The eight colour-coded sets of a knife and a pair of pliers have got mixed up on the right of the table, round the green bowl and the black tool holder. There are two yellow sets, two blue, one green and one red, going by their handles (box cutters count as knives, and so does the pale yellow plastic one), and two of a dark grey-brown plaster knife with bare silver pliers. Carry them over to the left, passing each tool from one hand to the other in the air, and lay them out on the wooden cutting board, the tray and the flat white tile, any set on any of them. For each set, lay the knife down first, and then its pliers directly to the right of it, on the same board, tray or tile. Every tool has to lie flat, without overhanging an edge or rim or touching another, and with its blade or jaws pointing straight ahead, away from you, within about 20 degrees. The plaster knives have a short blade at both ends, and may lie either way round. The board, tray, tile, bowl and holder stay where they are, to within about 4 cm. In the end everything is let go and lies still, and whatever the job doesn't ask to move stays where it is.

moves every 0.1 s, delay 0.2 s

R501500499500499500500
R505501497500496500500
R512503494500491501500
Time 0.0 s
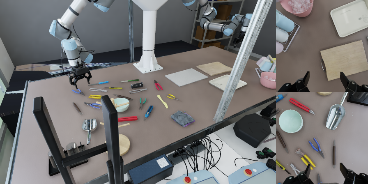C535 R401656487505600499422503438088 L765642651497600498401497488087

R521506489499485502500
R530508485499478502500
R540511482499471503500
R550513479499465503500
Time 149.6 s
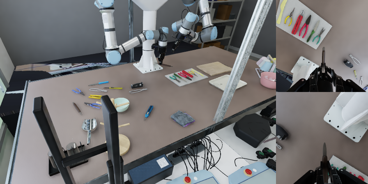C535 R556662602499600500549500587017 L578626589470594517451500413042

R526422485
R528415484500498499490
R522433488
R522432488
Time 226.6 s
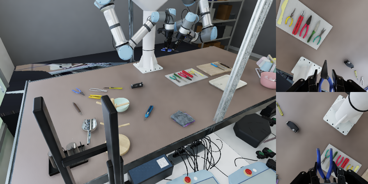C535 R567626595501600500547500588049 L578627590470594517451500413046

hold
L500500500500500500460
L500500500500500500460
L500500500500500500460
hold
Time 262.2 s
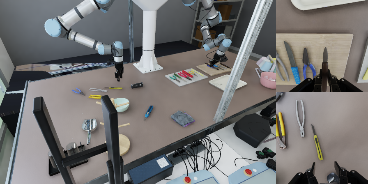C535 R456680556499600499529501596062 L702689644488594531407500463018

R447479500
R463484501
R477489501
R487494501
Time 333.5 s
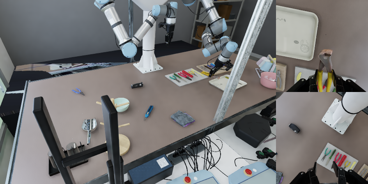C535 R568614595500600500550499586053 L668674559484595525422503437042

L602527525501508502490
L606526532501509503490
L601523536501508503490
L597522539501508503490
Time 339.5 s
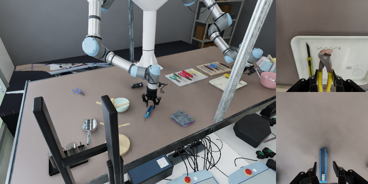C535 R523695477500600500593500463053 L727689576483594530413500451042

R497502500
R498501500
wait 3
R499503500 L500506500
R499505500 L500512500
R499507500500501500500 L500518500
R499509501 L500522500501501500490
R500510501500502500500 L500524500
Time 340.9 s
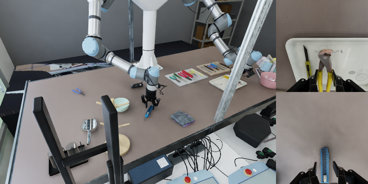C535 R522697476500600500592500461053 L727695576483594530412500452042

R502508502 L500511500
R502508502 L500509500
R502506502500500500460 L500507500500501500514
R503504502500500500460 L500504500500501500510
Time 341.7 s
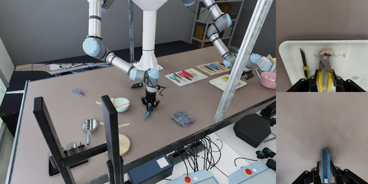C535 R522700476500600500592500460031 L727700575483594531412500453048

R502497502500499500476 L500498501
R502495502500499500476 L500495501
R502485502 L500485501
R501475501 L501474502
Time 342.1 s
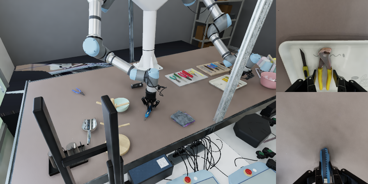C535 R522700476500600500592500460025 L727699575483594530412500453052

R502460506 L496460502
R504449511 L491449502
R503457511 L492458503
R503469509 L494469503
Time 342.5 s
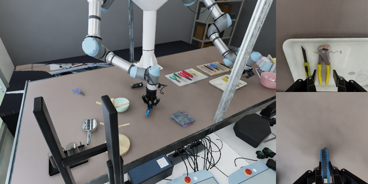C535 R523695477500600500592500461025 L726694575483594531412500453052

R501482506 L497482503
R501491503 L500490502
R500496501 L501495502
R500498501 L502498501
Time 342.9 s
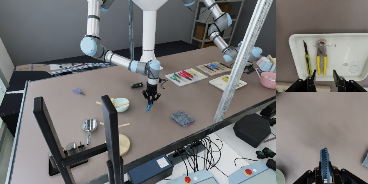C535 R523687479500600500592500461025 L724686575483594531412500453052

L502499501
L502500501
L502500501
L502500501
L502500501
L502500501
L502500501
L502500501
L502500501
hold
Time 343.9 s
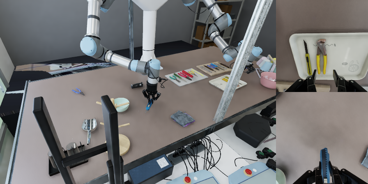C535 R523686479500600500592500461025 L724685576483594531412500453052

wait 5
R506499505500498500490
R521494521500492501490
R543487547500483501490
R568478580500471502490
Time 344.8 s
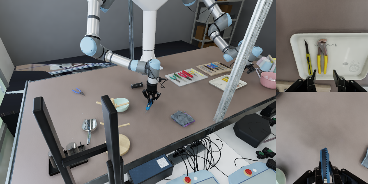C535 R524686480500600500592500461025 L725685576483594531412500452052

R586467614500460502490
R572471598500466502490
R576462621500459502490
R554470592500469501490
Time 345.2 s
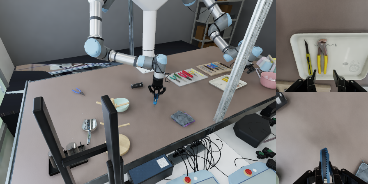C535 R537681495498600500598502480025 L725685576483594531412500452052

R559459618500461501490
R543467592500470500490
R546454620500460500490
R533463593500469500490
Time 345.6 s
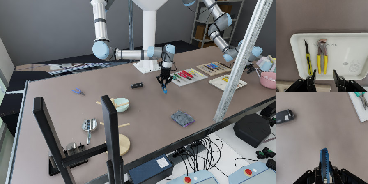C535 R553673520497600499599503510025 L725685576483594531412500452052

R533450618501461500490
R523460591501470500490
R520448612501462500490
R513439623501457499490
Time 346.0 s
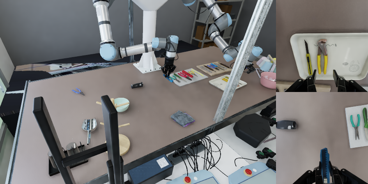C535 R562664545497600499592503538025 L725685576483594531412500452052

R508449601501464499490
R501444603501462498490
R495445595502464498490
R491448586502466498490
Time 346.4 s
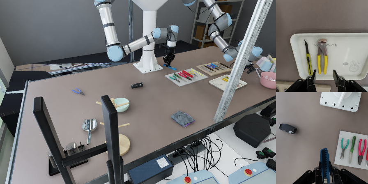C535 R567651571498600499576502565025 L725685576483594531412500452052

R491457568501473498490
R492470546501481499490
R495482527500489499490
R497490515500494500490
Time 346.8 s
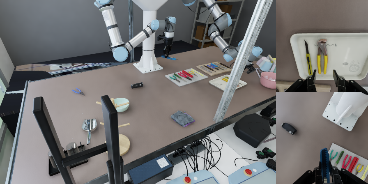C535 R565639592499600500556500583025 L725685576483594531412500452052

R499495508500497500490
R500497504
R501498503
R501498502
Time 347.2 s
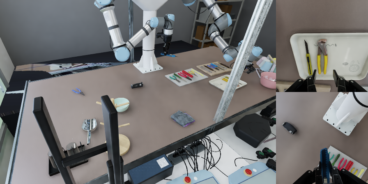C535 R564636596500600500550500587025 L725685576483594531412500452052

R501499502
R501499502
hold
L496499498
L484496492500499499500
L466493484499497498500
L442488475499495497500
L418482467499493496500
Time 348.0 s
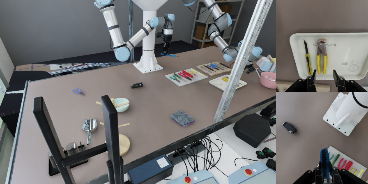C535 R565636597500600500549500587025 L723685575484594531412500452052

L393475463499491496500
L370468462498488496500
L394474472499490497500
L380468476498489497500
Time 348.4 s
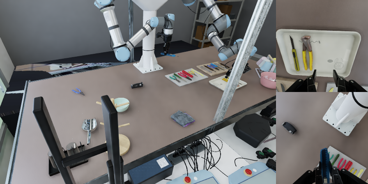C535 R565636597500600500549500587025 L705681568485595529415502448052

L367462482498488498500
L392468488499490498500
L375460493498488499500
L363453502498487499500
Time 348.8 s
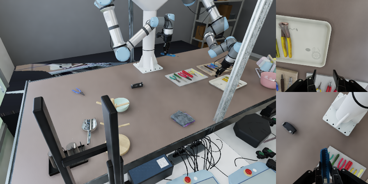C535 R565636597500600500549500587025 L676673562484595526420503440052

L389461504499489500500
L376452513499487500500
L370445524499486501500
L396455522499488501500
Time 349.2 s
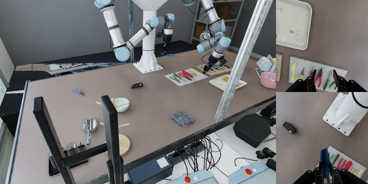C535 R565636597500600500549500587025 L646664561483596523426503432052

L389448531499487502500
L389444539500486503500
L413455533500489502500
L412450540501488503500
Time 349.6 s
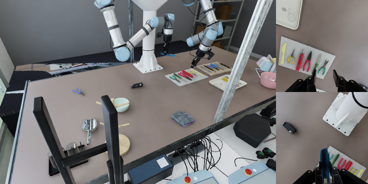C535 R565636597500600500549500587025 L618652567480596520434502425052

L416449544501488503500
L418447548501488504500
L426449548501488504500
L439456543501490503500
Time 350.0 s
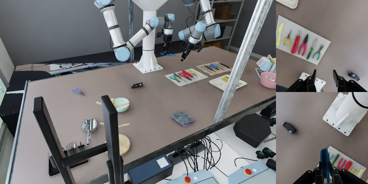C535 R565636597500600500549500587025 L596640576475595519442501419052

L456466533501492503500
L472478522501495502500
L485487513501497501500
L492493507
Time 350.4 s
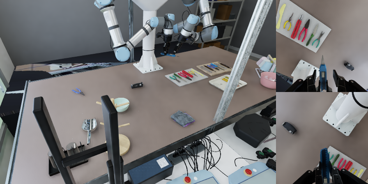C535 R565636597500600500549500587025 L581629587471594517449500414052

L496497503
L498499502
L499499501
hold
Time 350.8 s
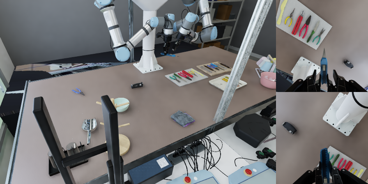C535 R565636597500600500549500587025 L578627589470594517451500413052

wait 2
R504489497
R507478494
R510470493
R512465493
R510470494
R508477496
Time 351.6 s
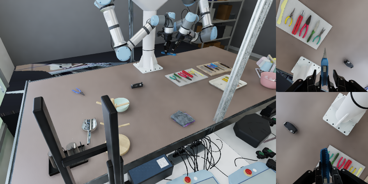C535 R566632596500600500549500587025 L578626589470594517451500413052

R505485497
R503491499
R502495499
R501497500
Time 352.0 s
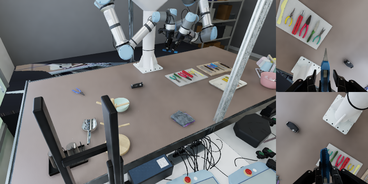C535 R568626595500600500549500587025 L578626589470594517451500413052

hold
hold
L500500500500500500460
L500500500500500500460
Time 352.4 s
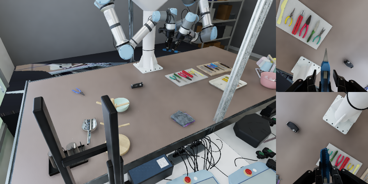C535 R568625594500600500549500587025 L578626589470594517451500413052

L500500500500500500460
hold
L500500500500500500460
L501500500500500500474
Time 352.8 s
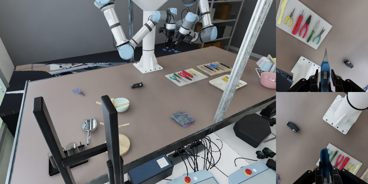C535 R568625595500600500549500587025 L578626589470594517451500413033

L501500500500500500475
R500500499500500500520 L501500500500500500475
R500500499500500500520
R500500499500500499520
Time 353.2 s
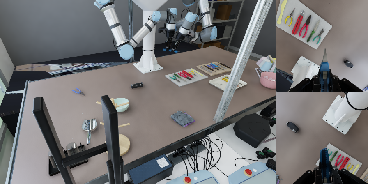C535 R568625595500600500549500587025 L578626589470594517451500413025

R500500499500500499520
R500497500500500500512
R500493500
R499483500
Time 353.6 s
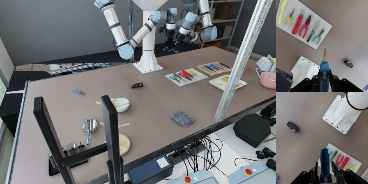C535 R568625595500600500549500587045 L578626589470594517451500413025

R500474500
R500468500500500500529
R500466500500500499529
R500474500500500499529
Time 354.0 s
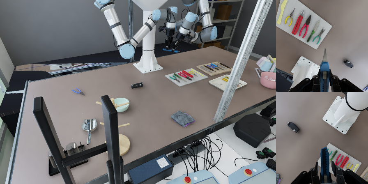C535 R568622594500600500549500587045 L578626589470594517451500413025

R500482500500500499528
R499490501500500500512
R499495501
R499498501
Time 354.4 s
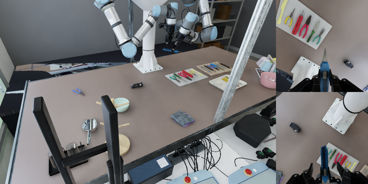C535 R568615594500600500549500587074 L578626589470594517451500413025

hold
hold
hold
hold
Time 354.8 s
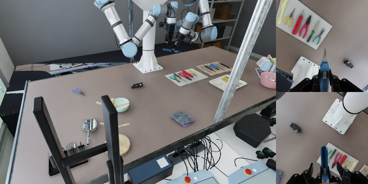C535 R568614594500600500549500587073 L578626589470594517451500413025

L502503497
L510511489500502499490
L522522477499505498490
L540537463499508497490
L560551451498511497490
L581565441499514496490
L603575436499516496490
L586561450499513497490
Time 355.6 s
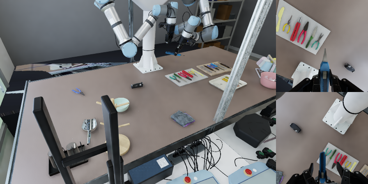C535 R568614594500600500549500587073 L586634581473595518446500416025

L603566451500514497490
L620570455500515498490
L599556466500512499490
L620562469501514499490
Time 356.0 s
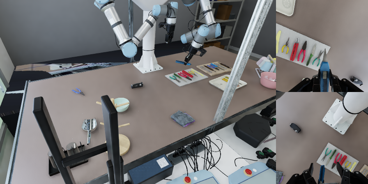C535 R568614595500600500549500587073 L608650568478595520436501423025

L590545480501510500490
L612552484501512500490
L632556491502513501490
L610546495501511500490
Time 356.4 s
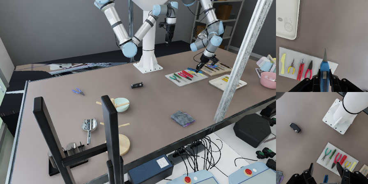C535 R568614595500600500549500587073 L633664559481596523428502431025

L626548503502512501490
L633548512502513502490
L607537512501510502490
L613537520501510502490
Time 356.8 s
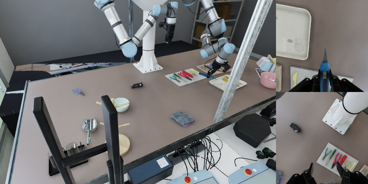C535 R568614595500600500549500587073 L661676557483595526421503438025

L610534525501510503490
L607531530501510503490
L596527530501509503490
L574520526501507502490
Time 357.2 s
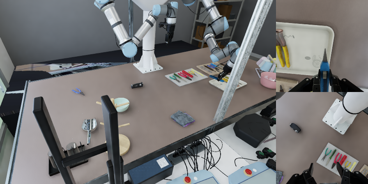C535 R568614595500600500549500587073 L689685561484595528416502446025

L550513519501504502490
L530508512
L516504507
L508502503
